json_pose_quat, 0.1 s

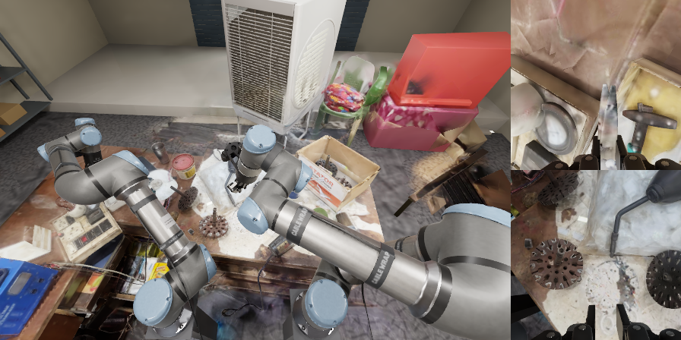R 346 6 309, 21 22 -95, 68 -73 -2, 21. L 558 778 70, -46 7 -89, 82 -36 -45, 16. Camera -126 -59 955, 65 2 -76, 1 -100 -1
{"right": {"position": [0.346, 0.006, 0.309], "rotation": [0.064, -0.920, -0.361, -0.140], "gripper": 0.021}, "left": {"position": [0.558, 0.778, 0.070], "rotation": [0.161, -0.805, -0.543, 0.174], "gripper": 0.016}}

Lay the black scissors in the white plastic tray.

{"right": {"position": [0.347, 0.006, 0.309]}, "left": {"position": [0.555, 0.787, 0.065], "rotation": [0.163, -0.804, -0.545, 0.175], "gripper": 0.000}}
